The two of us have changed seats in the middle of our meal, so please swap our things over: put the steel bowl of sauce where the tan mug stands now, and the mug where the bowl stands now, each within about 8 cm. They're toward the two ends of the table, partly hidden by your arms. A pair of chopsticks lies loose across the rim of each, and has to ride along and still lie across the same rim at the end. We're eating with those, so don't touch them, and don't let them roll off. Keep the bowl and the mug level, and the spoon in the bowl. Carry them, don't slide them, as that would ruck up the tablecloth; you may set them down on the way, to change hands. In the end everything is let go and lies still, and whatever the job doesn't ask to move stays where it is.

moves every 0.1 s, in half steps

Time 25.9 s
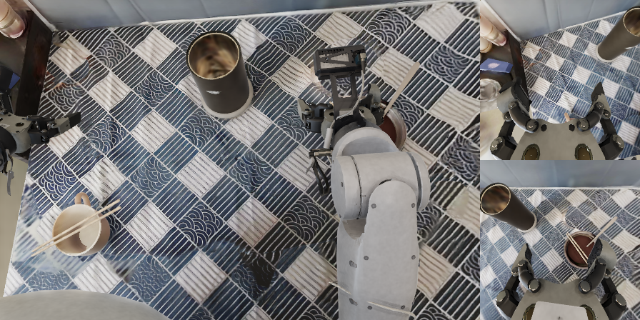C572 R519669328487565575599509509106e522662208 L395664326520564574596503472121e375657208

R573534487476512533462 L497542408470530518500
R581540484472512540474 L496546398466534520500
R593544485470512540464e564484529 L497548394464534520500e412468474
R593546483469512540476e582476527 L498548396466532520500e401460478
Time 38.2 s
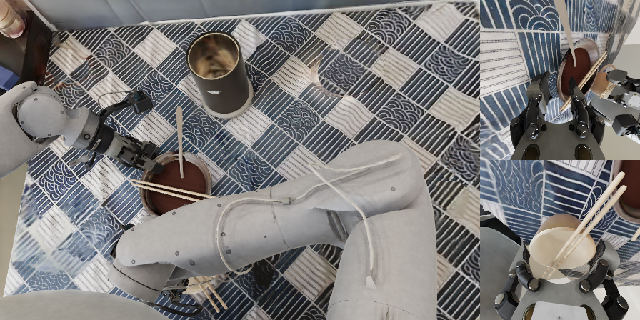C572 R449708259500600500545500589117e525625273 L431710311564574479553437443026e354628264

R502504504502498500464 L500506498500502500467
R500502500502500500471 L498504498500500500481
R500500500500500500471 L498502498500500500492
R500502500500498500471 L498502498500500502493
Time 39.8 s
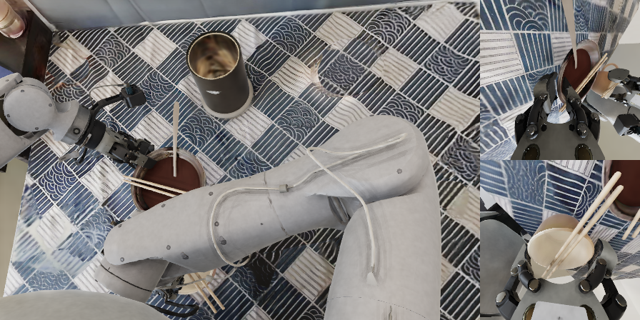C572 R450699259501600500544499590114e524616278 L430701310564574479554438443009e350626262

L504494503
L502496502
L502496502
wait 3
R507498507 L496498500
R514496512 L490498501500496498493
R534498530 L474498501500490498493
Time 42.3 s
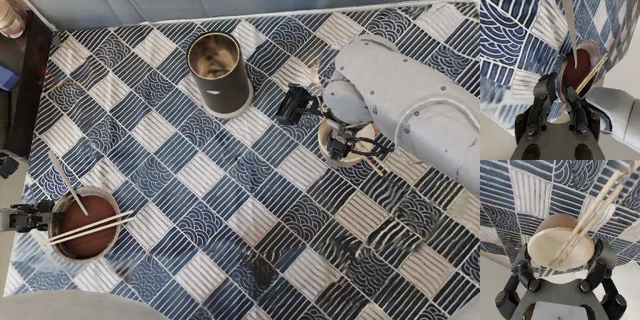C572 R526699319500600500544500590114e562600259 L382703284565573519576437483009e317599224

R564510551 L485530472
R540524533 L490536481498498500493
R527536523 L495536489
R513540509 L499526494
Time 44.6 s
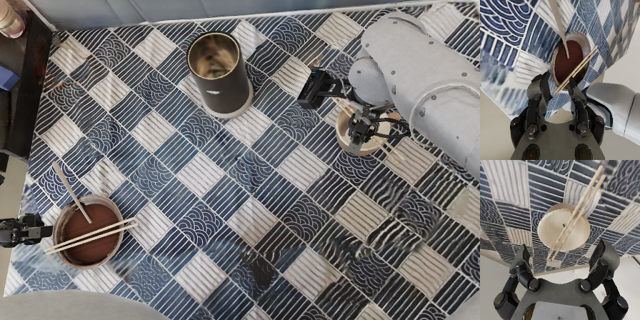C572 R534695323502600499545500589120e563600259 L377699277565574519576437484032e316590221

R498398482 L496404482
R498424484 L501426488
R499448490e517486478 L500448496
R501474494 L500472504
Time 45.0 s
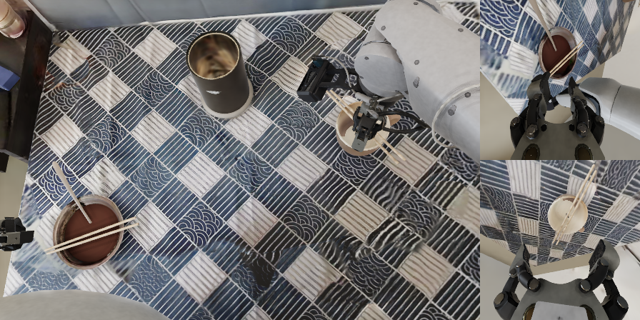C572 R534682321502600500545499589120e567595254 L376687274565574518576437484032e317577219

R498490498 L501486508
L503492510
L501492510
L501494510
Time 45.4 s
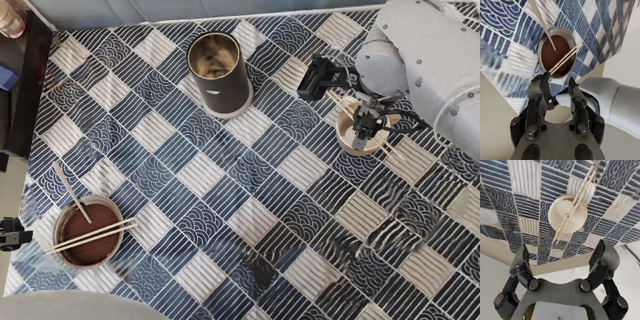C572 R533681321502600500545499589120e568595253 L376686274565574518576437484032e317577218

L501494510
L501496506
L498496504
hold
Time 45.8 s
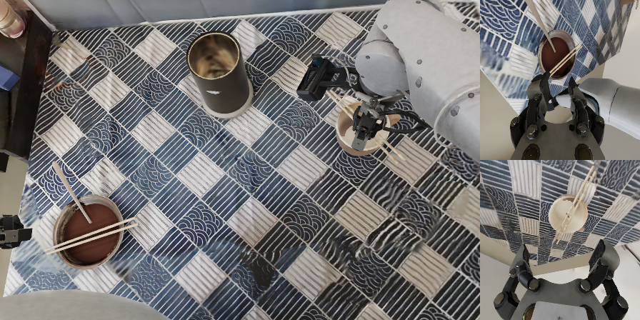C572 R533681320501600500545499589120e568595253 L376686275565574519576437484032e317576218

hold
hold
hold
hold
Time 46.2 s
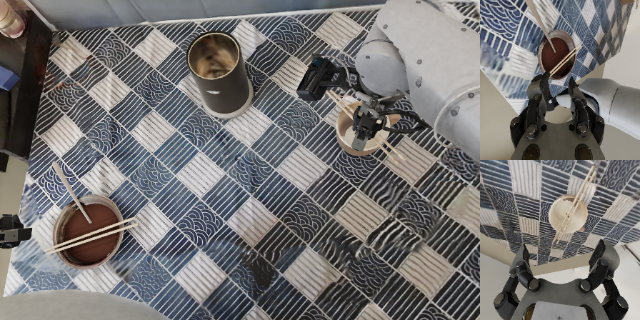C572 R533681320501600500545499589120e568595253 L376686275565574519576437484032e317576218

hold
hold
hold
hold
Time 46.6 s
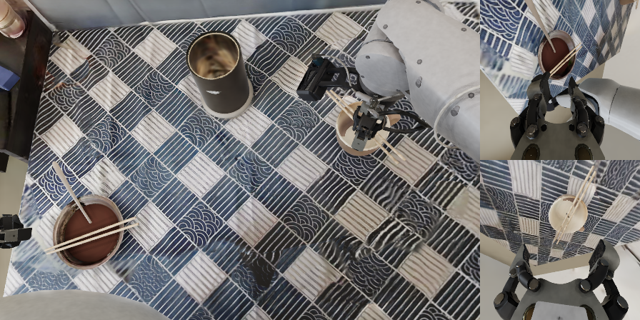C572 R533681320501600500545499589120e568595253 L376686275565574519576437484032e317576218

hold
hold
hold
hold
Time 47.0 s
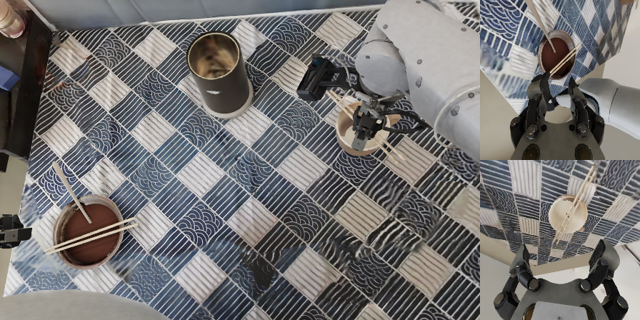C572 R533681320501600500545499589120e568595253 L376686275565574519576437484032e317576218

done
